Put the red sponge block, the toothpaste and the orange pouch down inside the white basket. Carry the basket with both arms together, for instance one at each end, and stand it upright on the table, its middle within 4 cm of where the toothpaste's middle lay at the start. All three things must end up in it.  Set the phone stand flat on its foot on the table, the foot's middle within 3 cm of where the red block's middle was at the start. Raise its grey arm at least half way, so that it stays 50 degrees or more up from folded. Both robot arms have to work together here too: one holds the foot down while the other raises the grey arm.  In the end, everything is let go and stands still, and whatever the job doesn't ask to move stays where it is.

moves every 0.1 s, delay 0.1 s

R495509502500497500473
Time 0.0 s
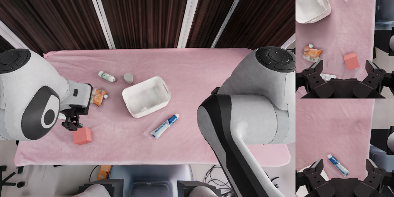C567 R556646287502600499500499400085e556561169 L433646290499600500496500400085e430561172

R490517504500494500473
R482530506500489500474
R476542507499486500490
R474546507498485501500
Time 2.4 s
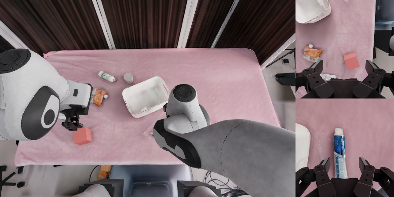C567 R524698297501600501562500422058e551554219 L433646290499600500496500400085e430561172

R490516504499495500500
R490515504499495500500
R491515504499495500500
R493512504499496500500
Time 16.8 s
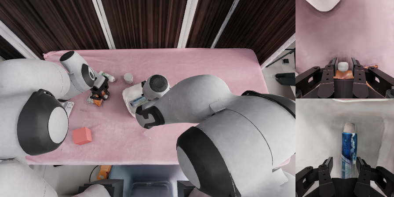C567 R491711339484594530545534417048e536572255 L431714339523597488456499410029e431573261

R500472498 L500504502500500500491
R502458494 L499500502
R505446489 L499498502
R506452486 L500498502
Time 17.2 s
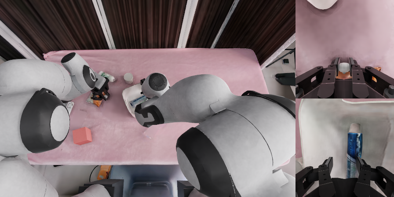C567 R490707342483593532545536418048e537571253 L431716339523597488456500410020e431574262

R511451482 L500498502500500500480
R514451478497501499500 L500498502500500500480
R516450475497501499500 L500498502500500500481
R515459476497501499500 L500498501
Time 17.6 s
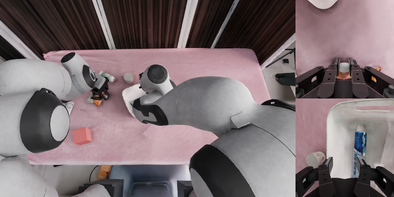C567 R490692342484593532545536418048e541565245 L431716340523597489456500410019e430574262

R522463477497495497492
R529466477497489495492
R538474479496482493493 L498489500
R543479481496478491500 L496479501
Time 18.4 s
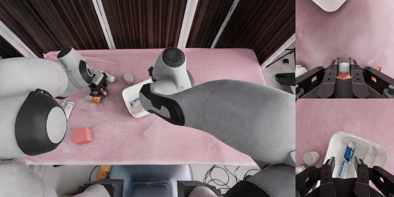C567 R508679341489596526571526435040e548558234 L431707343525596490456502410019e430572259

R526493482496483496500 L492448492500490505490
R527492482496483496500 L493446490501486507490
R521492483496487497500 L495459487500489506490
R523491484496486497500 L500459483500488507490
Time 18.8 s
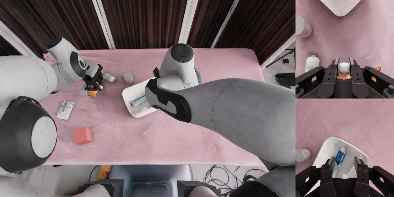C567 R514679341490597523580521444040e549558233 L429695346525597494464504407019e430567253

R525491485496484497500 L505458481501486507490
R526490486496483497500 L507458481501485507490
R529489487496482497500 L520466481502484507490
R529489488496481497500 L531475480503483507490
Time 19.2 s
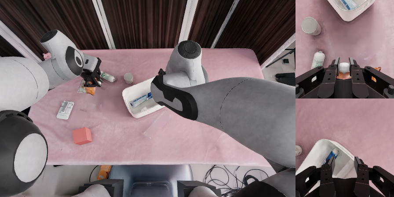C567 R522678340493598519590515458040e551557232 L432683346522598500479504402019e431562244

R527489488496482497500 L537485480503483507490
R526489488496482498500 L542493481504484507490
R525489488495482498500 L544497482504484506490
R525489488495481498500 L544499483504484505490
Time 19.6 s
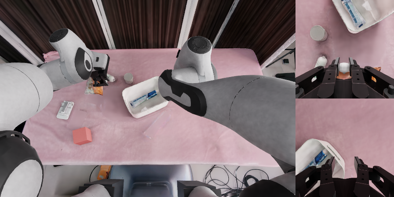C567 R531678340495599516596509474040e552557231 L445679344518598505495506400019e433559238

R518489489496486499500 L530498485504488505490
R518490489496486499500 L529497485504488504490
R519490489496485499500 L531496486505487504490
R522490488495482498500 L537496486505485504490
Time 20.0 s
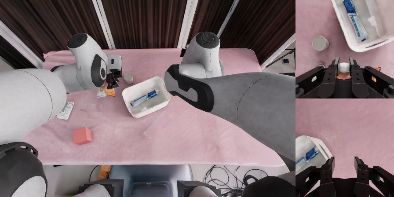C567 R538677340496599513599506487040e553557231 L457680343515598510507509401019e436558236

R518490489496486499500 L530496486505489504490
R520490489496485499500 L533496485505489503490
R521490490496484499500 L534496486506487503490
R524490489495482498500 L538495486506485503490
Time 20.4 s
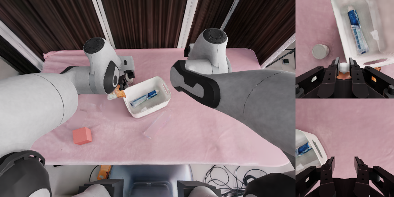C567 R544676340497599510600503501040e554557231 L468681342512598515519512403019e439558236

R519491490496486499500 L529495486505489502490
R519491490496485498500 L532496487505489501490
R519492490496485498500 L529497488506489501490
R518493490496485498500 L528497489506489502490
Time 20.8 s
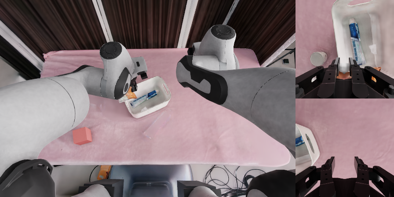C567 R550675340498600507599501513040e555557231 L479680341509598519530516406019e441558235

R517493491496486499500 L528499489505490501490
R514494491496488499500 L522499490504492501490
R514494492496488499500 L512500493504495501490
R513495492496488499500 L504501495503497501490
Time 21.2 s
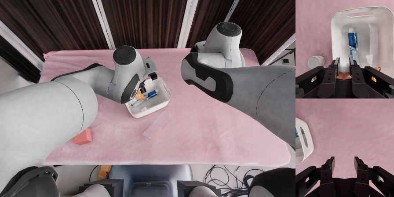C567 R555674340499600505597500523040e556557231 L487679339508597522537518409019e443558234

R512495492496489500500 L500501496503498501490
R512496492496489500500 L498502496502498501490
R511497493496490500500 L498502496502498501490
R511497493496490500500 L498502496502499502490
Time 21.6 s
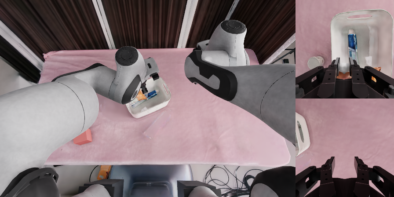C567 R558673340500600504595499530040e557557231 L487679339507597523538518409019e443558234

R510498494496490500500 L499501496
R508498494496492500500 L499500496
R505499494496494500500 L500499497
R502500494497495500500 L499498498
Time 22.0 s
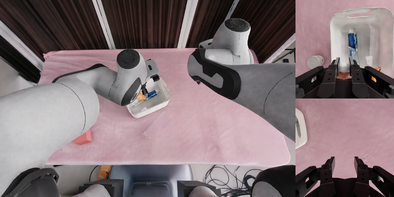C567 R561672340501600503593498536040e557557231 L487680338506597524538520410019e443558234

R500500494497495501500 L499497499
R500501494497496501500 L499497499
R500501494497496501500 L499497499
R500500496498497501500 L500497499
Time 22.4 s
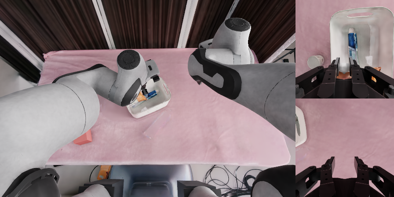C567 R562672339501600501592499538040e557557231 L487680338506597524538520410019e443558234

R499500498 L500497499
R498499499 L500498499
R497500500
R497500500
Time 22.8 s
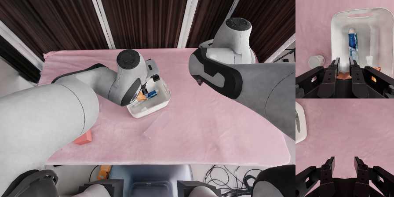C567 R562672338501600500592499540040e557557231 L487679338506597525538521410019e443558234

R498500500
hold
hold
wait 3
L500510500
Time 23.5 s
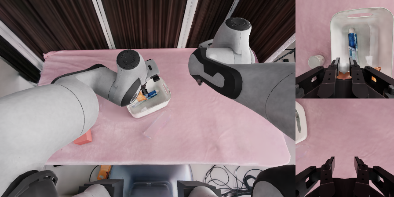C567 R562672338500600500592499540040e557557231 L487680338506597525538521410019e443558234

L500520500
L501534500
L502547502
L503547505
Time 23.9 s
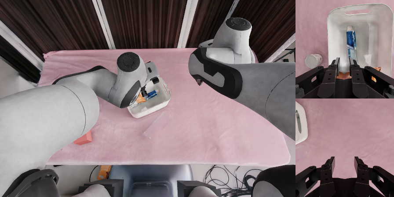C567 R561672338500600500592500540040e557557231 L486684336505597524538520410019e444559236

L504550508
L504547509
L504542510502499499490
L504533510
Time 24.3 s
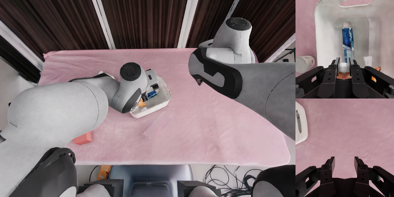C567 R561672338500600500592500540040e557557231 L486697335505597523538520410019e447562242

L504528510
L504524510
L504521510
L503520511
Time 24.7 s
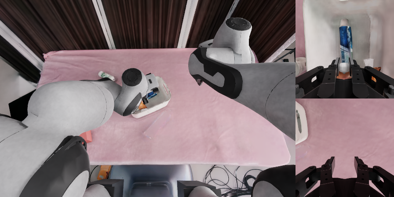C567 R561672338500600500592500540040e557557231 L487702335505597524539520410019e449565246

L503519511
L503517511
L504516512
L504517512
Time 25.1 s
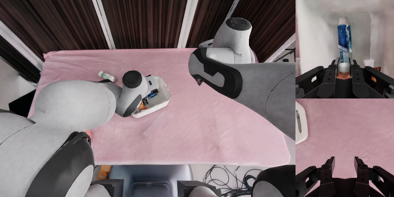C567 R561672338500600500592500540040e557557231 L487705335505597524539520410019e450566248

L504518512
L504516512501500499518
L503514512501500499518
L503512513501500499518
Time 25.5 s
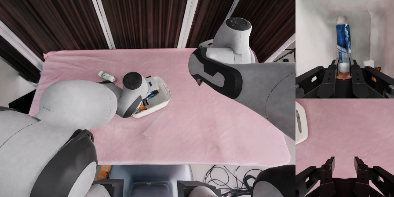C567 R561672338500600500592500540040e557557231 L487707335505597524539520410025e451567249

L503510513501500499511
L503510512
L503511512
L502511511
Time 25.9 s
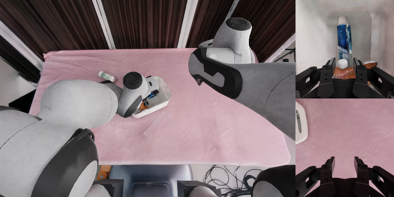C567 R561672338500600500592500540040e557557231 L487707335506597524539520410036e451568249

L501509508
L501506505
L501502502
L501498499
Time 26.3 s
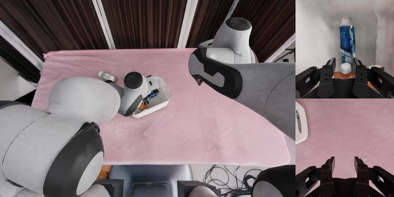C567 R561672338500600500592500540040e557557231 L487711338506597525540521410036e452570252

L501496498
L501496497
L500496497
L499496497
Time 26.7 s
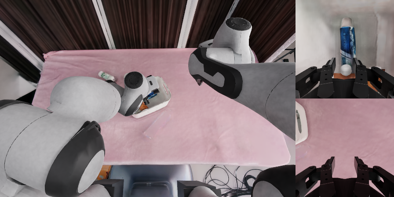C567 R561672338500600500592500540040e557557231 L488711338506597525539521410036e452570253

L499496498
L498496498
L499496498
L499497497
L499498496
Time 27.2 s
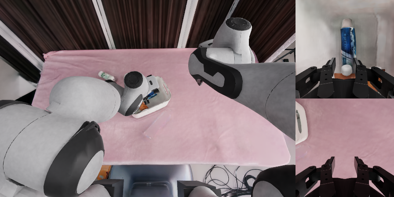C567 R561672338500600500592500540040e557557231 L488710339506597525539521410036e452570253

L498500496
L498501495
L498501496
L499500497
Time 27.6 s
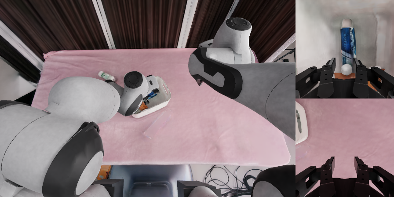C567 R561672338500600500592500540040e557557231 L488710338506597525539521410036e452570252

hold
hold
hold
hold
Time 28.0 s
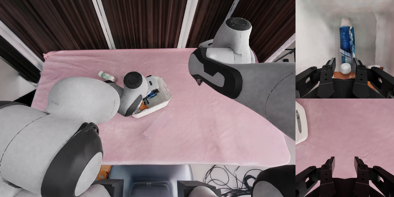C567 R561672338500600500592500540040e557557231 L487710338506597525539520410036e452569252

L500490500
L500479500
L500457500
L500439500
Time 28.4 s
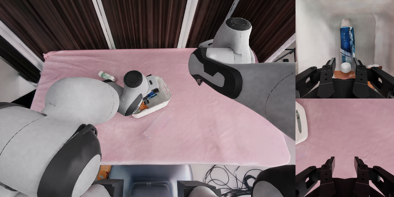C567 R561672338500600500592500540040e557557231 L488706338506597524539520410036e450567248

L495427497
L490422494
L478439485499493499540
L468459477496486497540
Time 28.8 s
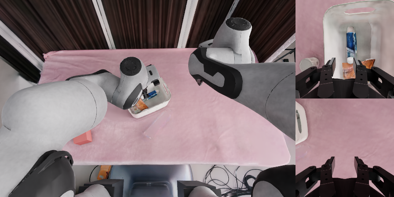C567 R561672338500600500592500540040e557557231 L487687338506597524540520410037e445560238

L472481479496487497540
L469496478495485497537
L467503478495483497525
L467504479495482497513
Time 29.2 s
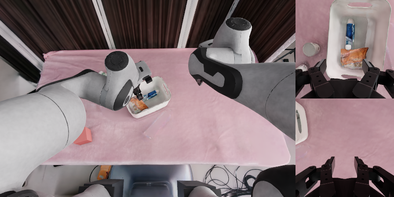C567 R561672338500600500592500540040e557557231 L479678331507598520550514414078e439556227

L463501478495481498500
L461498476495479498500
L463496478496480498500
L462495477496480497500
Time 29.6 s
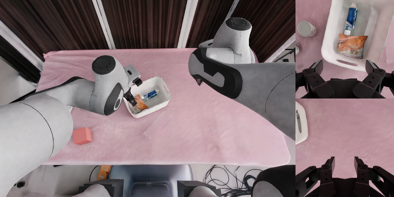C567 R561672338500600500592500540040e557557231 L467680322506599513565507424085e435554221

L461496475496479497500
L464496477496480498500
L463496476496480499500
L462496476495479499500
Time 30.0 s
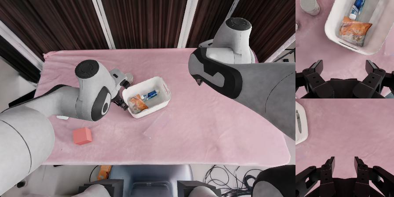C567 R561672338500600500592500540040e557557231 L456680314506599509577501436085e431553214

L464496478496480499500
L462496478496480499500
L461496477496479499500
L464496479496480500500
